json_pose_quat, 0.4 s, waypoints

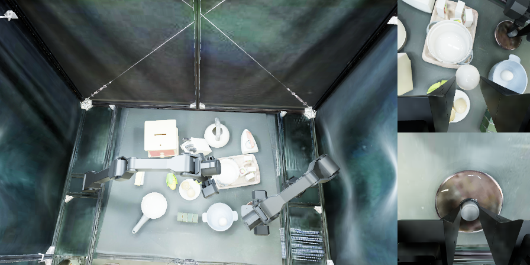R -116 -296 33, 1 0 -100, 100 0 1, 24. L 14 -80 145, 3 -41 -91, -93 -35 13, 33. Camera -262 -34 1329, 38 1 -92, 2 -100 0
{"right": {"position": [-0.116, -0.296, 0.033], "rotation": [0.003, 0.707, 0.707, 0.002], "gripper": 0.024}, "left": {"position": [0.014, -0.080, 0.145], "rotation": [0.165, 0.813, -0.544, 0.127], "gripper": 0.033}}

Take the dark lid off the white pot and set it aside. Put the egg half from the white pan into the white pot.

{"right": {"position": [-0.116, -0.296, 0.029], "rotation": [0.003, 0.706, 0.708, 0.002], "gripper": 0.017}, "left": {"position": [0.028, -0.100, 0.137], "rotation": [0.178, 0.788, -0.568, 0.156], "gripper": 0.030}}
